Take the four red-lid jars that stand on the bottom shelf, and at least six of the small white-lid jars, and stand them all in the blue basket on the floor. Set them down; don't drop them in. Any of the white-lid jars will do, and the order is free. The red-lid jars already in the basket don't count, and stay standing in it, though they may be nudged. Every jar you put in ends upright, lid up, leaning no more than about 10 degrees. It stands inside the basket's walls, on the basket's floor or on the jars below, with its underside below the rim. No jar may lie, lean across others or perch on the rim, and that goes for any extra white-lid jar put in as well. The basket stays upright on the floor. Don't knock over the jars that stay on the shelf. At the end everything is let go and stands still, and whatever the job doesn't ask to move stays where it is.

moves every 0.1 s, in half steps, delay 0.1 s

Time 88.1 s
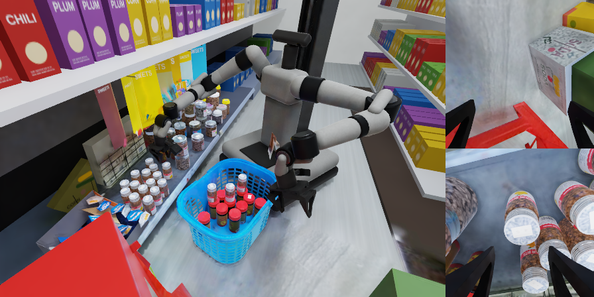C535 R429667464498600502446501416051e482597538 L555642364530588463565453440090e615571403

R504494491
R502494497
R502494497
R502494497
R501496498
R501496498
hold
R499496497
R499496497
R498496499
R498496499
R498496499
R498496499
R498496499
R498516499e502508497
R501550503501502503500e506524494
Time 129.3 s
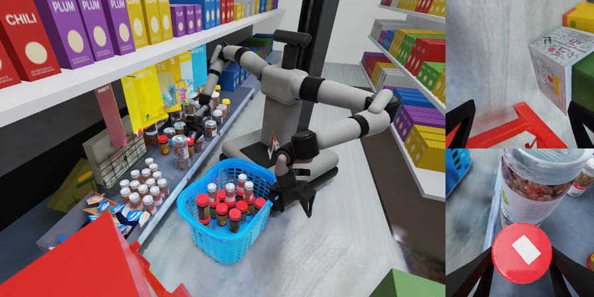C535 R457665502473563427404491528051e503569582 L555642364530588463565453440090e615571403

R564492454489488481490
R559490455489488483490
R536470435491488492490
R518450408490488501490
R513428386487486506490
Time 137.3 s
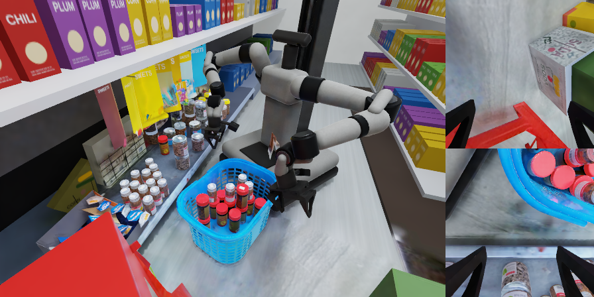C535 R492648470507599492469494405067e488576562 L555642364530588463565453440090e615571403

R501494503
R503496502
R502496504
R503496502
R503496502
R503496502
R503496502
R503496502
R503496502
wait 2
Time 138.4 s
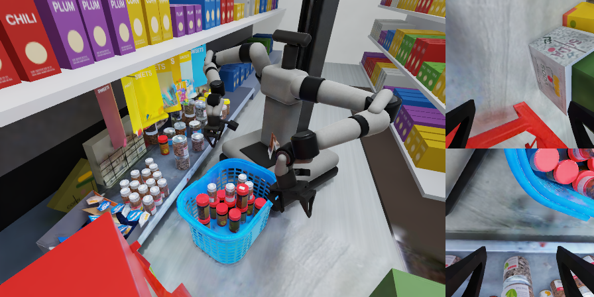C535 R491647471505600493470495405067e488575562 L555642364530588463565453440090e615571403

hold
hold
hold
R487510513505506503500e502500504
R450534553517524511500e507502514
R407562611531546523500e516502530
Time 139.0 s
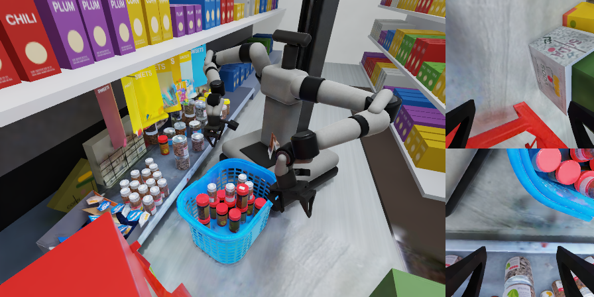C535 R489647472504600495468496405067e489575563 L555642364530588463565453440090e615571403

R389582671543562526500e524502543
R391580711548570529500e528500548
R408562722547570534500e531496544
R440542710544562532500e528494538
R466524670534548525500e523494530
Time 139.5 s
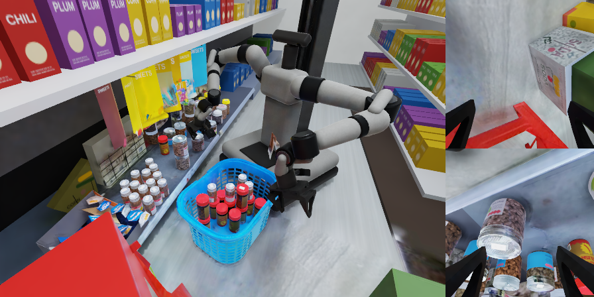C535 R465662516486593533423510437067e494574572 L555642364530588463565453440090e615571403

R481510608521530516500e517496518
R493506550510512507500e507498507
R499504516
R499504504
R498502503
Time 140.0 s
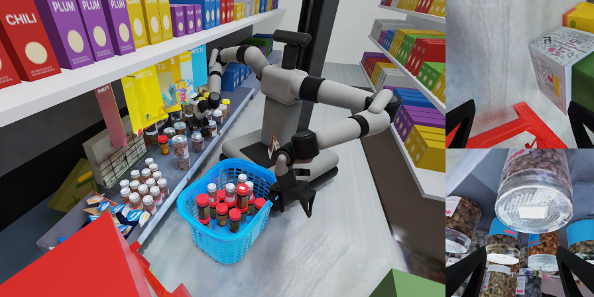C535 R462663534485587547413511452067e497573576 L555642364530588463565453440090e615571403

R497502505
R497502505
R497504505
R497502505
R498502503
R498502503
R498504503
R498504503
R497502505
R497502505
R484502502501496506500e498502499
R447502493503482517500e494508494
R400500481506464531500e489516488
R367494462509450540500e483524482
R360488447514440543500e481528478
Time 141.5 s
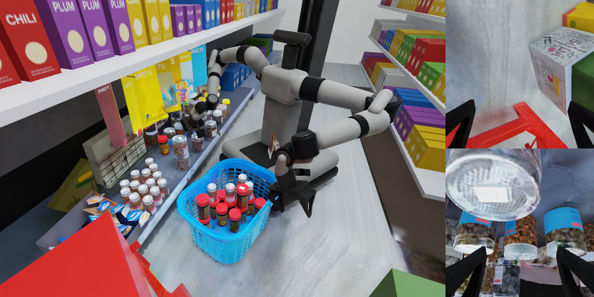C535 R449663533466582547421502439067e496575575 L555642364530588463565453440090e615571403

R362480437520436542500e481530475
R383482437523438537500e482530476
R406486440524446533500e484528477
R433494453522456524500e487522479
R462500467514472514500e492516487
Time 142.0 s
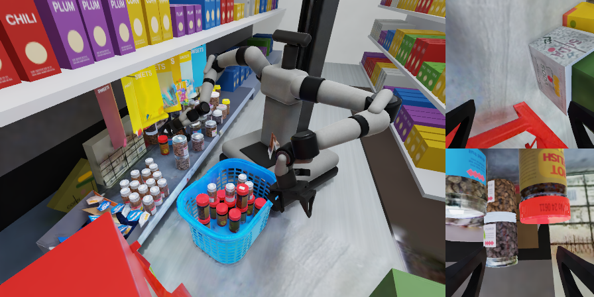C535 R420658520423556531461498408067e492580570 L555642364530588463565453440090e615571403

R485500483506488506500e496508495
R495502489
R497502493
R499504494
R498502496
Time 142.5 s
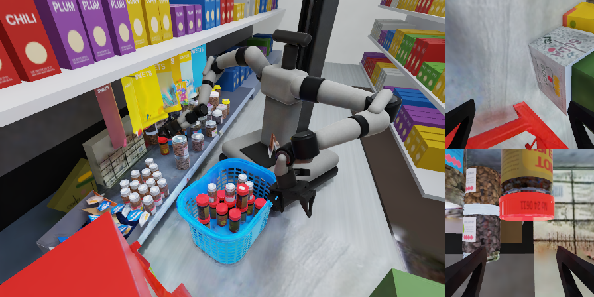C535 R416658517419552528468501405067e492582569 L555642364530588463565453440090e615571403

R498502496
R498502496
R498502496
R498502496
R498502496
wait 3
R498522496498496496500e498510499
R500562493494490487500e498526496
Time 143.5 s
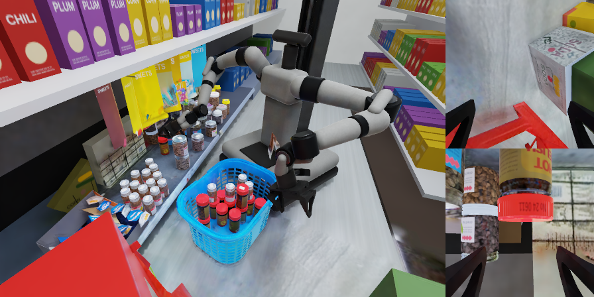C535 R416658516419552526469500405067e491582569 L555642364530588463565453440090e615571403

R505578496495490482500e498532496
R511554502499496487500e498520499
R506518502
hold
hold
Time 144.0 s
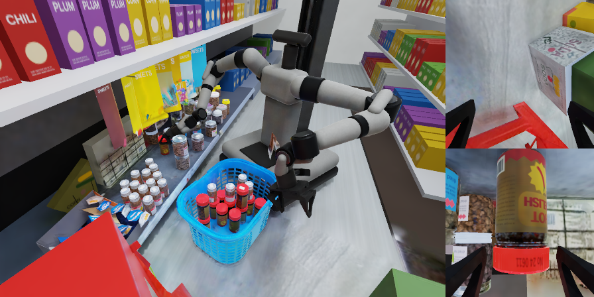C535 R416669516421558521475501403067e491587568 L555642364530588463565453440090e615571403

hold
R500498500498502499460
R500498500498502499460
R500498500500500500460
R500498500500500500460
R500498500500500500460
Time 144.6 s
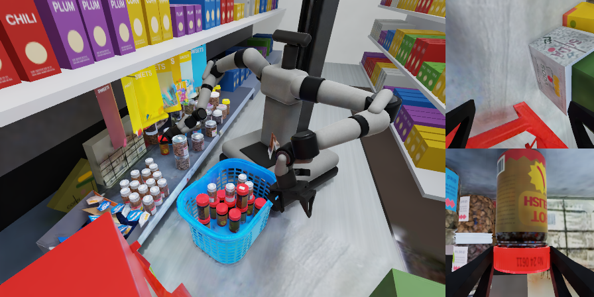C535 R416669516422559521474501403051e491587568 L555642364530588463565453440090e615571403

R500498500500500500460
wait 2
R502494501499502502490
R504490505499504502490
R511482509499508504490
R513472513497512508490
R519464522498516511490
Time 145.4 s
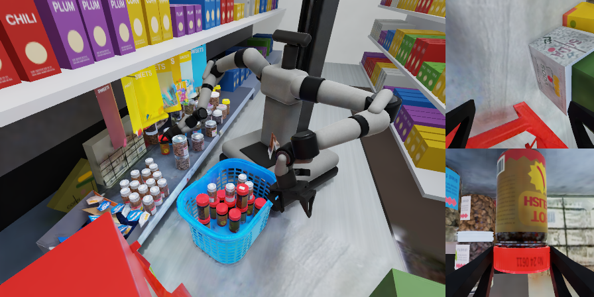C535 R418667516422558523472499404051e491586568 L555642364530588463565453440090e615571403

R523456527497520512490
R531452533495524511490
R538450540493526510490
R551468517497512505490
R560486492500496500490
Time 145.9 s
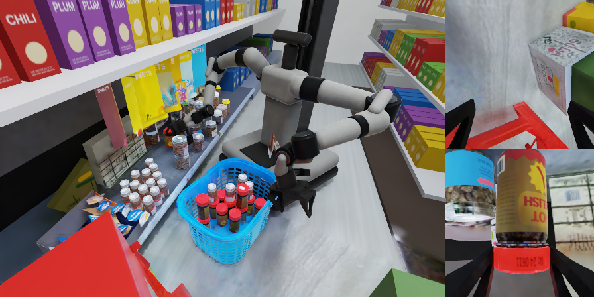C535 R426659522423554534456494411051e493582571 L555642364530588463565453440090e615571403

R559496479499492497490
R555496474499490497490
R555496472501486498490
R559494462502482497490
R542498477502488497490
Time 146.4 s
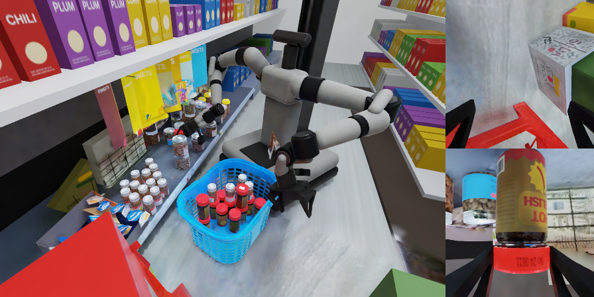C535 R442659516422557527465496407051e495580573 L555642364530588463565453440090e615571403

R539492478501490498490
R550488471500486500490
R563490463499482497490
R543496478501490496490e498486489
R531488482498492499490e496482488
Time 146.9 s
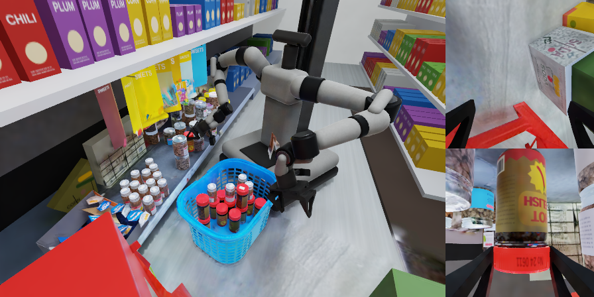C535 R455659509422560518476499403051e496580573 L555642364530588463565453440090e615571403

R524480478497494501490
R524482478496494502490
R526486479497494501490
R523492487498494499490
R517492489
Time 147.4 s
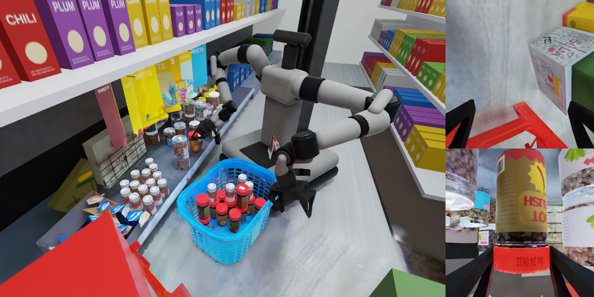C535 R461657506422561514481499402051e496577572 L555642364530588463565453440090e615571403

R514490490497496501490e496484488
R513492492e496482485
R507492490
R501488488496498502490
R507494493
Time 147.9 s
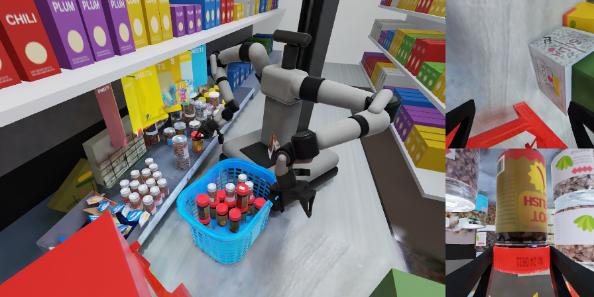C535 R464656504422562512484499401051e495575570 L555642364530588463565453440090e615571403

R508494496
R508496496e497490491
R505494496e497490491
R498494496
R496496499
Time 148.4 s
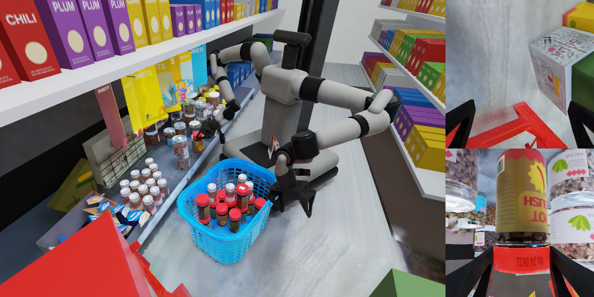C535 R466656504422562510485498401051e495574569 L555642364530588463565453440090e615571403

hold
hold
R499494480496494502490e496502495
R504478426493478503490e487504479
R515456354492456504490e474508459
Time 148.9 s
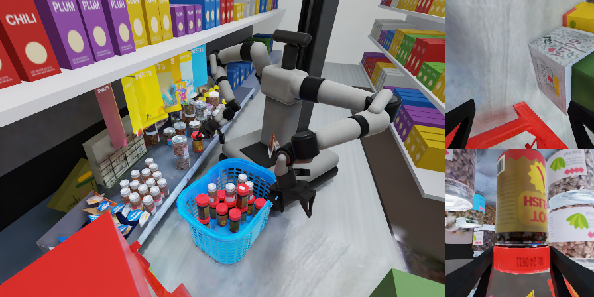C535 R466655501422562508488498401051e494574567 L555642364530588463565453440090e615571403

R538428292488438507490e466508436
R575406261486424507490e463506422
R609392265487418508490e466502415
R629388292489420509490e473496415
R638396332491428511490e481494420
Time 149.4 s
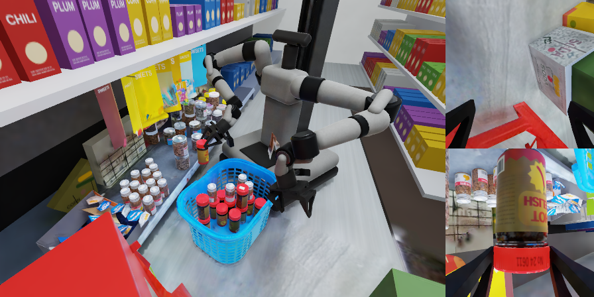C535 R480636452427556460543492410051e487576552 L555642364530588463565453440090e615571403

R622416382494442508490e487494436
R583446433497462505490e493494460
R538476472496484502490e498496484
R511496495
hold
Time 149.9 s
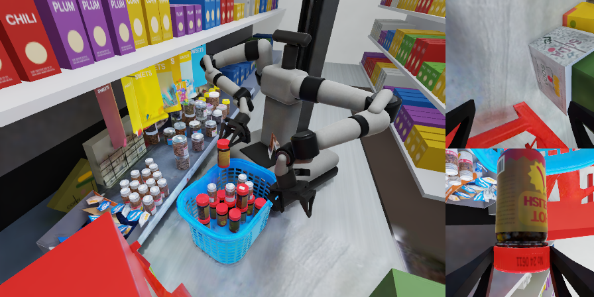C535 R500621430443550435572491431051e484575540 L555642364530588463565453440090e615571403

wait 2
R499506494500496500490e498506499
R491526474499488504490e497524493
R483560453499476509490e496550485
R481590439499468509490e496574478
R488618442504462505490e501588477
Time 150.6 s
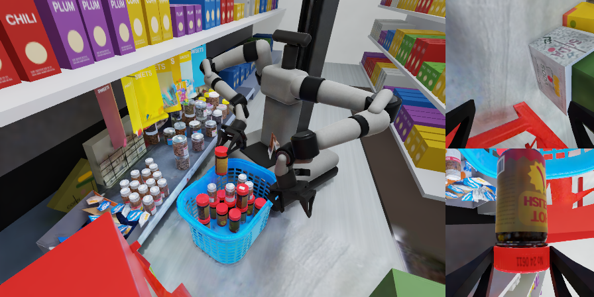C535 R497629424449548428579494440051e484581538 L555642364530588463565453440090e615571403

R497644455512460503490e507596476
R504658472516462501490e513594477
R515652488518466498490e518586481
R522624500516474494490e517568485
R516576501511484495490e513544492
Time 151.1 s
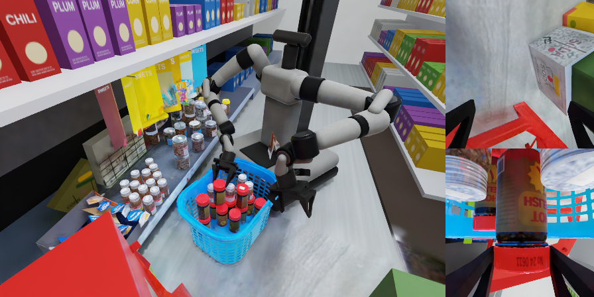C535 R496666418472557423594501467051e485600534 L555642364530588463565453440090e615571403

R511526495504494498490e506520494
R506504494
R503502499
hold
hold
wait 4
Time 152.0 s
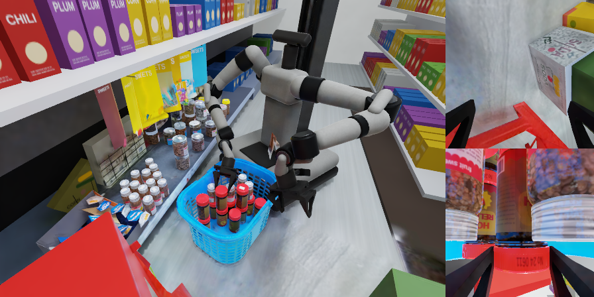C535 R498671417477559423596501472051e487605533 L555642364530588463565453440090e615571403

R503502499500498500514
R503502499500500500514
R502502501500500500513
hold
hold
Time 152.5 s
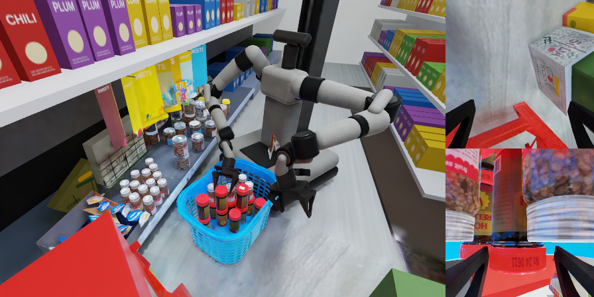C535 R498672417477559423596500472063e487605533 L555642364530588463565453440090e615571403

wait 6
R496492495e498494496
R493470486505500496500e492480487
R492446476509500489500e487462477
R497420462509500487500e486450471
R511416462506496487500e488452471
R517442478506496492500e493466478
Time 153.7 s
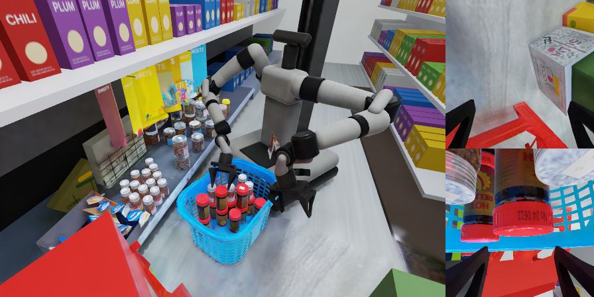C535 R496662413481566427596496472063e485599530 L555642364530588463565453440090e615571403

R510476492e497484491
R506496499
R504500501
R504500501
R504500501
R504500501
R504500501
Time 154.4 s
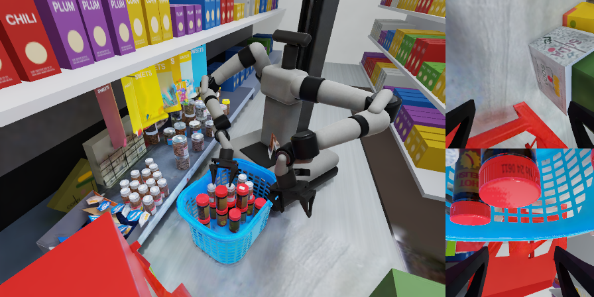C535 R498657411484567428596494473063e484595527 L555642364530588463565453440090e615571403

R504500498
hold
hold
hold
hold
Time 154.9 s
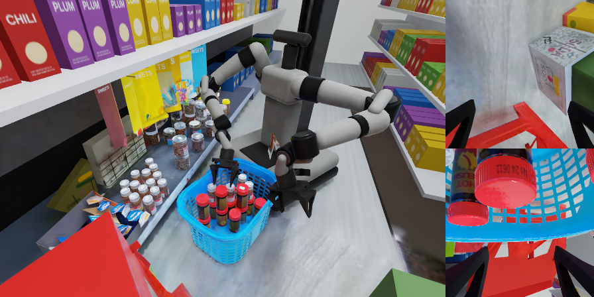C535 R498657411484568428596494473063e484595527 L555642364530588463565453440090e615571403

R487500498502502501500e500500500
R455496489504508505500e500502493
R407488477505518511500e499504483
R366484473508528513500e501506474
R344484482512534511500e502508468
R330482495516540506500e503508463
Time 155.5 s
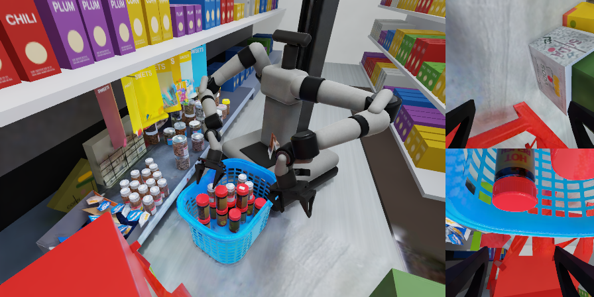C535 R478654407469570435591503460063e484596523 L555642364530588463565453440090e615571403

R330488517519544501500e505508460
R343498537521544490500e506510458
R369516557522542481500e508510460
R399532572523540472500e508510462
R439548577523534465500e510510463
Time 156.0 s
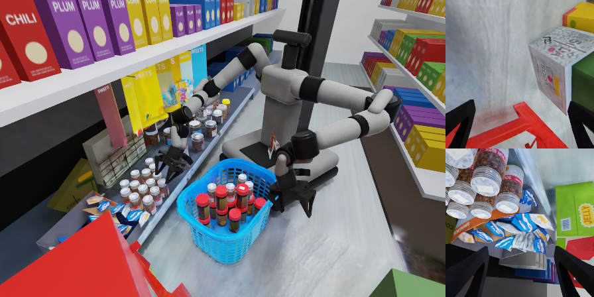C535 R437652416454581464570509429063e485597513 L555642364530588463565453440090e615571403

R472556570520528463500e509508468
R501560560516520462500e509508472
R518554548512514464500e507508478
R523544537509510472500e506506484
R521528519505504482500e504504491
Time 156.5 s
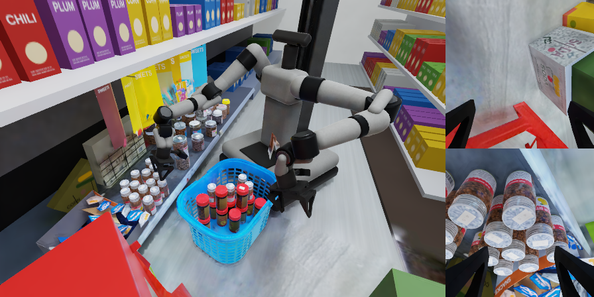C535 R432663432475596485556502417063e487599506 L555642364530588463565453440090e615571403

R511512505503502492500e503502495
hold
hold
R495502504
R497504505
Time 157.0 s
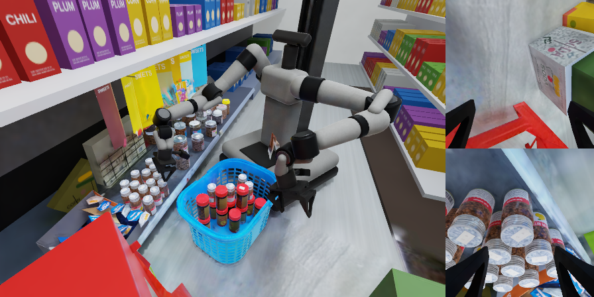C535 R434666433481597487555500416063e487599505 L555642364530588463565453440090e615571403

R496502502
R496500502
hold
hold
R496500502
R496502502
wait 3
R497504501499502502489
R498510499500504500489
R498522496499508502493
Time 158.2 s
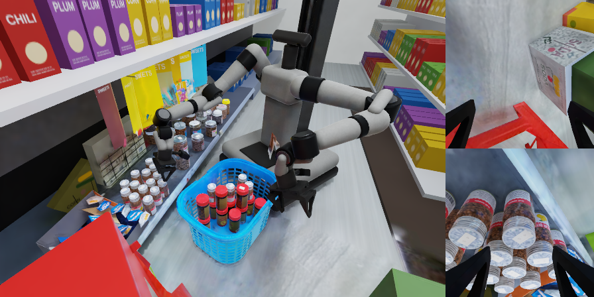C535 R434666434481597488554500416055e487599505 L555642364530588463565453440090e615571403

R494526498499510502500
R501520496499506502500
R499514494499504502500
R499516494497506501500
R500516493497506501500
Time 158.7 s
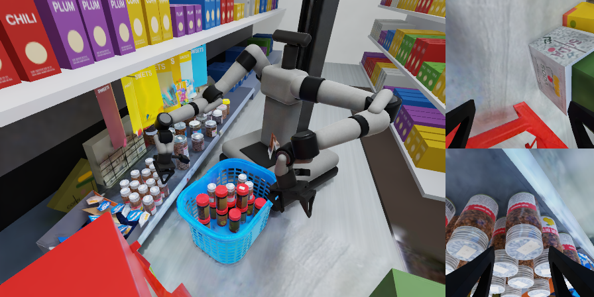C535 R432671434478597489549501413052e488601505 L555642364530588463565453440090e615571403

R502516497
R499512497499504502500
R499510494
R501512496499504502500
R501508496
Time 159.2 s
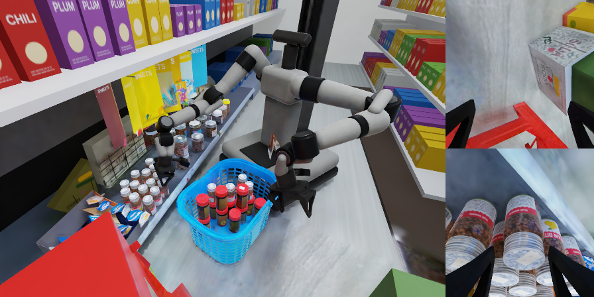C535 R432674434477597489546501411052e489603505 L555642364530588463565453440090e615571403

R502508497
R501502496
R501498496
R502498494
R501498496
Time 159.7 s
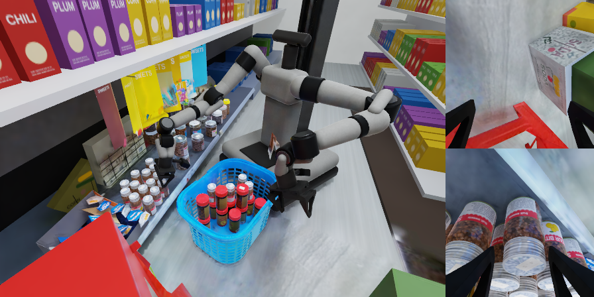C535 R432675434476597490545501411052e489604504 L555642364530588463565453440090e615571403

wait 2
R499500497497502501460
R499500497497502501460
R502500497500500500461
R501502503502500501466
R499500502500500500466
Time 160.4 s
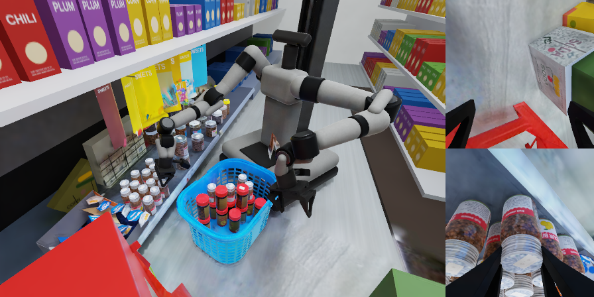C535 R432675433477596488544500410034e489604505 L555642364530588463565453440090e615571403

R500500500500500500466
hold
hold
R504494501503500499490
R509488501504498498490
R518474502508496496490
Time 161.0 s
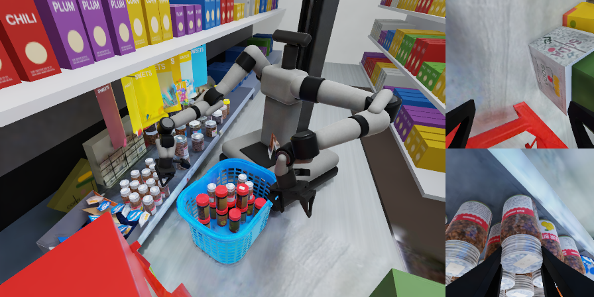C535 R433675433477597489544500410034e489604505 L555642364530588463565453440090e615571403

R522460503511492495490
R528446504515488496490
R534438511518486495490
R519458508511490498490
R502482504
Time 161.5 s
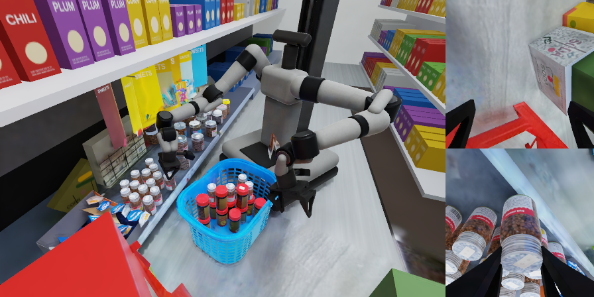C535 R440665434483598499550507414034e488601505 L555642364530588463565453440089e615571403

R497500505
R499502504
hold
hold
hold
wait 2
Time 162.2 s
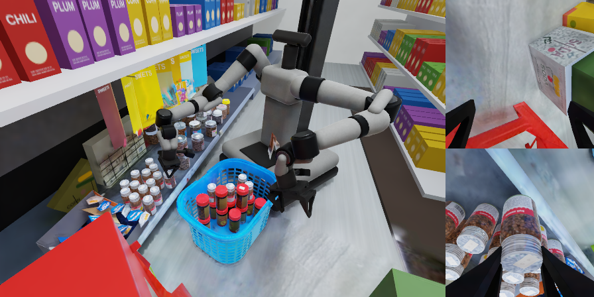C535 R440664434482598499550508414034e488600505 L555642364530588463565453440089e615571403

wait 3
R500498500e499502504
R497492493498502503490e499500504
R499482480495504504490e498496503
R501472467491508506490e500492500
R502460453488510507490e499488497
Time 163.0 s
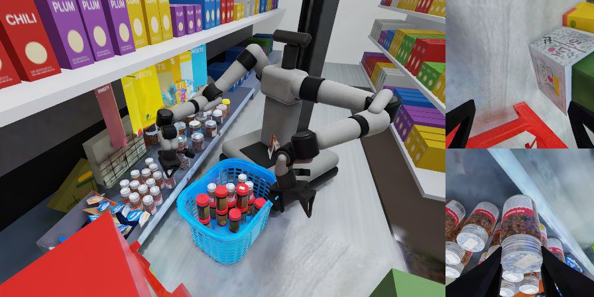C535 R440663433480598499550509414034e488599505 L555642364530588463565453440089e615571403

R505450446487510508490e499484494
R507446442486512507490e499480494
R516442436484514509490e501480496
R520438437483516508490e499478497
R529436438484514506490e501476496
